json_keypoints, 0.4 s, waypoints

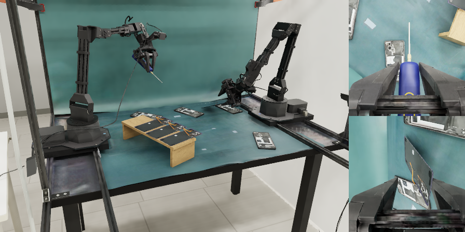R 166 -263 82, 76 16 -63, -62 -11 -78, 47. L 212 124 261, -38 -17 -91, -68 72 15, 27. Camera -1128 477 553, 88 -31 -36, -33 -94 1
{"right": {"points": [74.9, -282.2, 157.6, 187.0, -259.7, 108.2, 145.8, -267.1, 56.4]}, "left": {"points": [257.3, 144.2, 370.5, 196.3, 140.9, 264.6, 228.2, 107.3, 257.7]}}

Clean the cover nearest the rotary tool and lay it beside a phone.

{"right": {"points": [81.4, -281.9, 137.9, 190.1, -262.2, 75.8, 131.0, -274.7, 21.5]}, "left": {"points": [256.4, 143.4, 370.3, 205.0, 131.4, 262.0, 218.5, 116.9, 259.1]}}
